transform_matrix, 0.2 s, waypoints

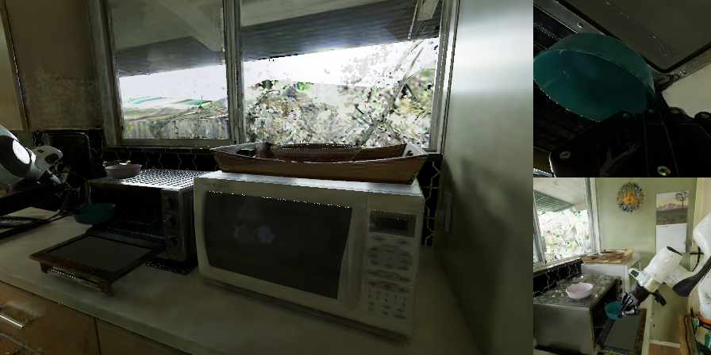R 407 314 185, 59 20 -78, -60 76 -26, 4. Camera 33 -579 428, 85 48 -19, 49 -87 -2
matrix: -0.542 -0.597 0.591 0.407 -0.619 0.760 0.200 0.314 -0.568 -0.258 -0.782 0.185; gripper: 0.004

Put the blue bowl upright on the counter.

matrix: -0.547 -0.561 0.622 0.381 -0.591 0.785 0.188 0.341 -0.593 -0.265 -0.760 0.196; gripper: 0.000
